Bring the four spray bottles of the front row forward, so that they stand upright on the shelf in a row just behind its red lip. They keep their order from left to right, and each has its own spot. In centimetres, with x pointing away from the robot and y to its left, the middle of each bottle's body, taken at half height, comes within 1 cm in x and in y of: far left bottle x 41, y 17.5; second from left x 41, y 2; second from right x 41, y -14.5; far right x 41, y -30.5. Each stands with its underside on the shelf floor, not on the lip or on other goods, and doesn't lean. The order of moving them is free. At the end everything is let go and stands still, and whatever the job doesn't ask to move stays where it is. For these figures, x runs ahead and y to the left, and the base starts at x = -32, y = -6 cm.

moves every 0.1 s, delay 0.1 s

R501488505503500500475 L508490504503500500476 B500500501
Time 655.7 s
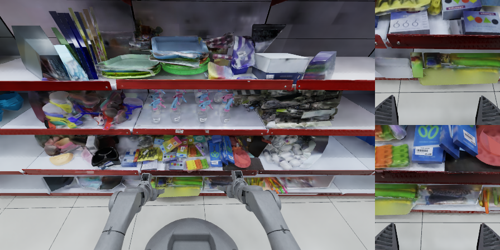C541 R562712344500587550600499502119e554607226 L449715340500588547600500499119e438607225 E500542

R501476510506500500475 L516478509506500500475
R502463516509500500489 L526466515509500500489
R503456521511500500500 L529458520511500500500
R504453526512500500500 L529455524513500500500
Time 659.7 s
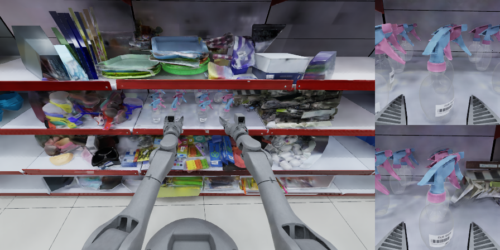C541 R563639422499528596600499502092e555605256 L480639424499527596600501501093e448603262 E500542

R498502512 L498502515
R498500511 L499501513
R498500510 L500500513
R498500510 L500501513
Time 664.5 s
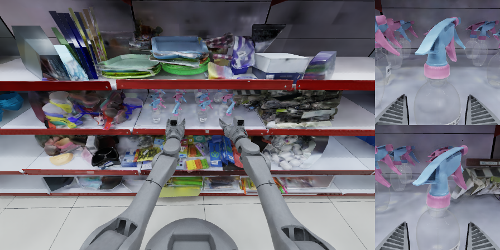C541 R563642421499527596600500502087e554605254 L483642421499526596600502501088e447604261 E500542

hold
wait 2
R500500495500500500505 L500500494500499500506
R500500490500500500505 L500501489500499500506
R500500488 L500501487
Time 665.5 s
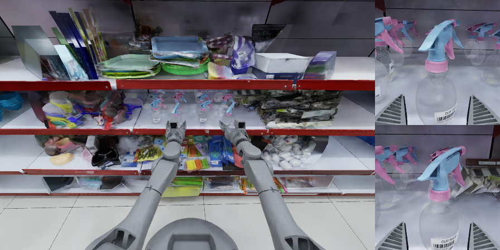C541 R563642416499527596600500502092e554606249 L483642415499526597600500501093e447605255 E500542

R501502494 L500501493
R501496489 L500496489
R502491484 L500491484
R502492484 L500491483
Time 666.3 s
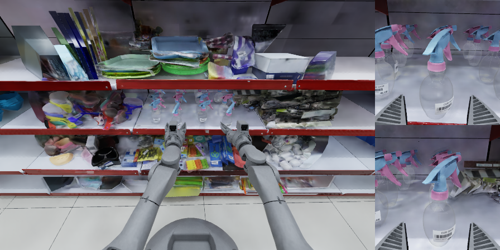C541 R563638408499527596600500502092e555607241 L484638407499526596600500501093e446607247 E500542

hold
hold
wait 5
R494500500 L495500500
R488500500 L489500500
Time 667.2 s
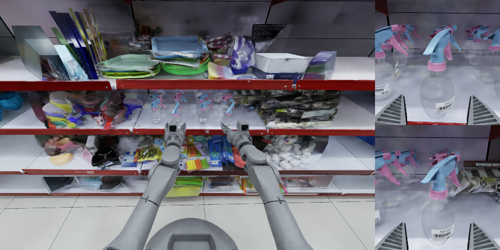C541 R563638408499527596600499501092e554607241 L483638407498526596600501501093e446607247 E500542

R481500500 L485501500
R485500500 L489502500
R485500500 L490502500
R483500500 L487502500
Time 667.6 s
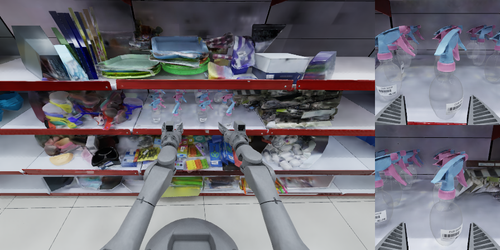C541 R559638408499527596600500501092e553607241 L479638407498526597600502501093e444607246 E500542

R481500501 L485502501
R486501501 L489502501
R485501501 L490501501
R483499502 L488501501
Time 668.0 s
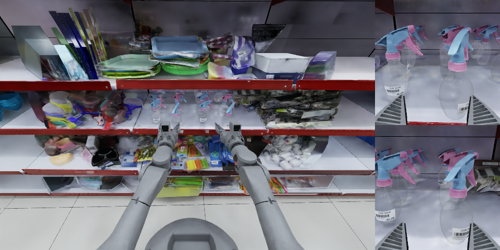C541 R554639408499527596600500501092e550607240 L474638407498526597600502501093e441607245 E500542

R481498503 L486501501
R486497503 L489501501
R485497503 L489502502
R483497503 L488502502
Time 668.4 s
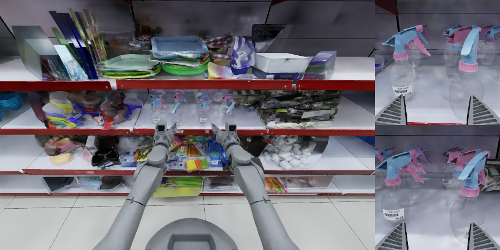C541 R549639408499528596600500501092e548606241 L469638407498526597600502501093e439607245 E500542

R481497504 L486501503
R485497504 L489501502
R485497504 L489500503
R483497504 L488500504
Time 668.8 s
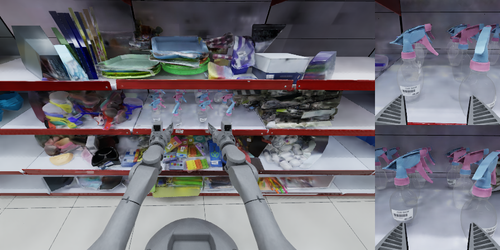C541 R544640408499528596600500501092e546606241 L465639408498526596600502501093e437606245 E500542

R481496505 L486500505
R485496504 L490499505
R485496505e501500504 L490498506
R484497506e502500506 L489499507
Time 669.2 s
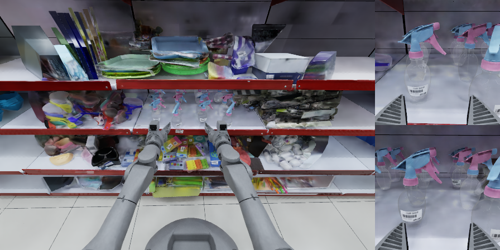C541 R539640409499528596600500501092e544605242 L460639409498527596600502501093e435606245 E500542

R484497506 L487499508
R487496505 L490498507
R486496506 L491497507
R486496507 L491497508
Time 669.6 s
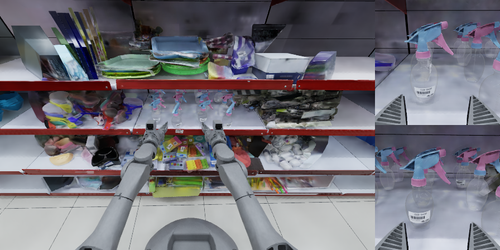C541 R534640411499528596600499501092e544605244 L456640411498527596600502501093e433606246 E500542

R486496507 L491497509
R487496506 L492497508
R488496506e503500506 L493497507
R491496504e506501505 L495497505
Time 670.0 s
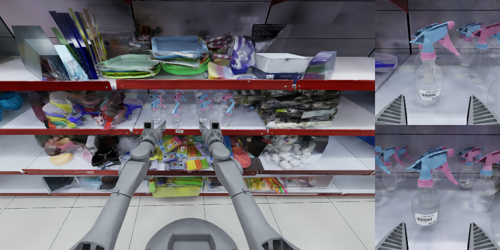C541 R530640413499528596600500501092e542604246 L453640413498527596600502501093e432605248 E500542

R491491508 L493493509
R486488511 L490489514
R484488512 L490488515
R487489512 L493489514
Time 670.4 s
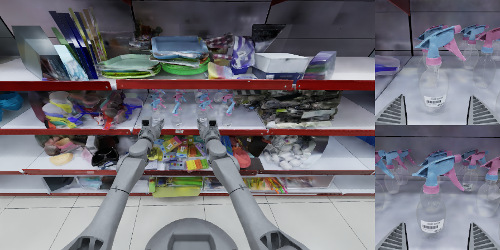C541 R528638415499527596600499501092e543604249 L450638416498526596600502501093e431604250 E500542

R491492508 L496493509
R494495504 L498496505
R495498501 L500499502
R495499501
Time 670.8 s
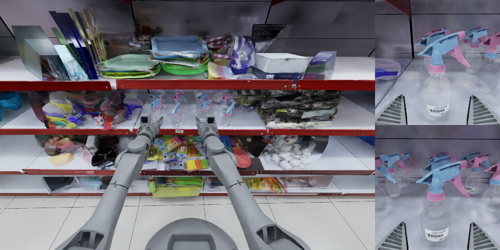C541 R526636418499527596600500501092e542603251 L449636419498526596600502501093e431604253 E500542

R497499500
Re504501501
Re505501501
hold
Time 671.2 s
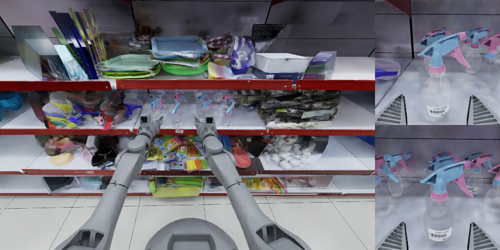C541 R525636418499527596600499501092e542603251 L449635419498526596600502501093e430604253 E500542

hold
hold
hold
hold
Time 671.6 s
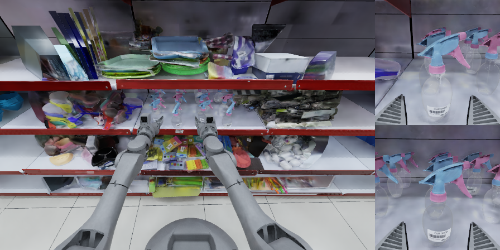C541 R525635418499527596600499501092e542603252 L449635419498526596600501501093e430604253 E500542

hold
hold
R500503506 L499503505
R499506511 L499505511
R499506513 L500504513
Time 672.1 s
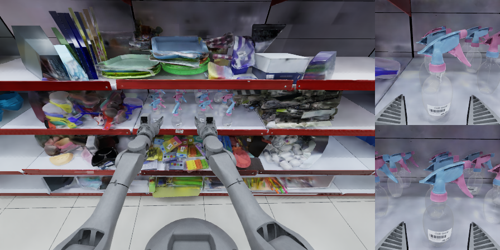C541 R524636419499527596600499502092e542603253 L448637420498527596600501501093e431603254 E500542

R500505513 L501503513
R501504514 L501503514
R501504514 L502503514
R500504514 L502502514
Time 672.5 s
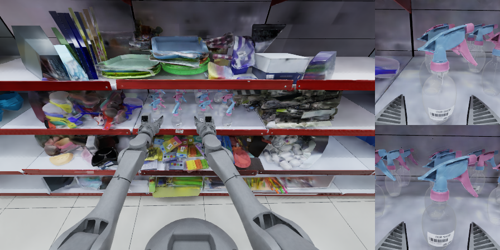C541 R524639424499527596600499502092e542601258 L448639425498527596600501502093e431602259 E500542

R500504515e504496517 L503503514
R500503514e505496517 L502502514
R502502514 L502501513
R501503512 L502500512
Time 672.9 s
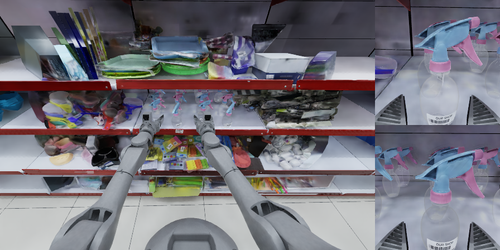C541 R524641429499527596600500502092e543599264 L447641430498527596600500502093e432600265 E500542

R499502511 L503501511
R499502510 L502501510
R499501506 L502499507
R499501505500500501492 L502499506501501501491
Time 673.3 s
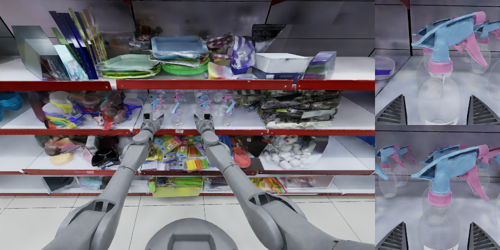C541 R524642433499527596600499501092e542597269 L447642434498527596600500502093e432599269 E500542

R499501506500500501492 L503500506501501501491
R500501505500500501495 L502500505500501501495
R500500503500500500472 L503498502500501501473
R500500501500500500472 L502499501500500501473
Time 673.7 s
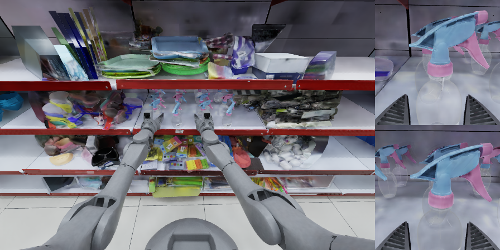C541 R524642434499527596600499501076e542596271 L448642436499526596600500501075e433598271 E500542

R500500500500500501489e504501501 L501499500501500501489
R500500500500500501491 L501499500501500501491
R502500501501500500491 L501500500500500501492
R501500500501500500491 L501500500500500501492
